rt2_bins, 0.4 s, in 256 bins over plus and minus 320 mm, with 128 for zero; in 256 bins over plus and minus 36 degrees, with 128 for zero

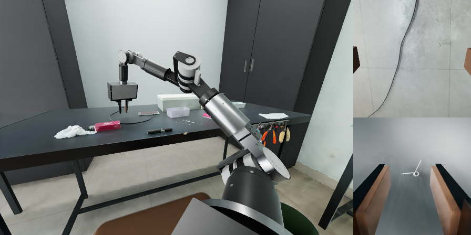R 743 -433 42, 30 -6 -95, -20 -98 0, 28. L 492 470 -85, 28 4 -96, -64 -74 -21, 74. Base. Head -56 17. Camera 96 -35 208, 53 -79 -29, -83 -56 0

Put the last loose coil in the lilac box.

0 129 127 123 128 128 85 160 128 128 128 128 128 128 0 128 128 128 128 128
